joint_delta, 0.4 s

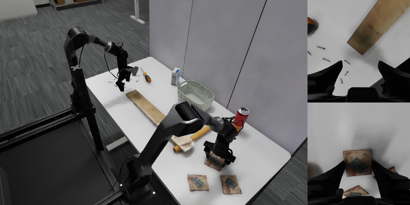R joints -13 119 -74 -1 48 -29, 373 -392 13, 1 -1 -100, 27 -96 1, 72. L joints -3 92 -49 0 49 49, 269 287 78, 1 -1 -100, -75 -66 0, 99. Camera -171 -643 840, 43 61 -67, 82 -58 1

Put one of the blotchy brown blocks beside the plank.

R506462491497553507492 L500500500500500500501
